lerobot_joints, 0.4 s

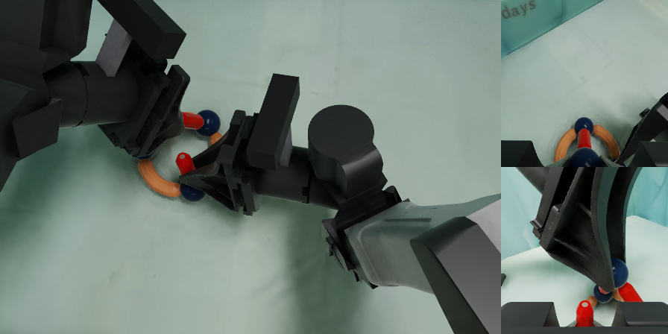R joints 31 105 26 63 -49 3, 241 67 51, 15 97 -18, 95 -19 -26, 14. L joints -13 79 48 -23 25 19, 291 100 91, 42 -54 -73, -69 -71 13, 30. Camera 85 -15 649, 28 3 -96, 9 -100 0
{"right_j1.pos": 31.5, "right_j2.pos": 105.2, "right_j3.pos": 26.4, "right_j4.pos": 62.9, "right_j5.pos": -48.8, "right_j6.pos": 3.1, "right_grip.pos": 19, "left_j1.pos": -13.3, "left_j2.pos": 78.7, "left_j3.pos": 48.2, "left_j4.pos": -23.4, "left_j5.pos": 25.3, "left_j6.pos": 19.4, "left_grip.pos": 41}

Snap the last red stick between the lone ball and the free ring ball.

{"right_j1.pos": 31.4, "right_j2.pos": 107.1, "right_j3.pos": 24.7, "right_j4.pos": 66.7, "right_j5.pos": -49.0, "right_j6.pos": 2.8, "right_grip.pos": 0, "left_j1.pos": -13.3, "left_j2.pos": 78.7, "left_j3.pos": 48.2, "left_j4.pos": -23.4, "left_j5.pos": 25.3, "left_j6.pos": 19.4, "left_grip.pos": 0}
